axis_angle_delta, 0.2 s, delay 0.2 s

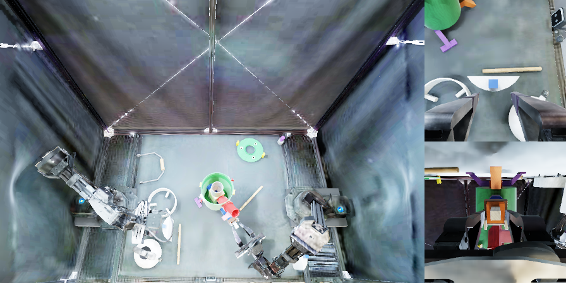R -102 -119 78, 84 54 -9, -54 84 1, 31. L -110 223 203, -2 -50 -87, -100 4 1, 38. Camera -248 10 1228, 45 -1 -89, 0 -100 1

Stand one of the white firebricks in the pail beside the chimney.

right position: 0.0 0.0 0.0; gripper: 3.2
left position: 0.1 -1.2 -2.3; rotation: 0.36 -0.31 0.88 0.3; gripper: 3.9
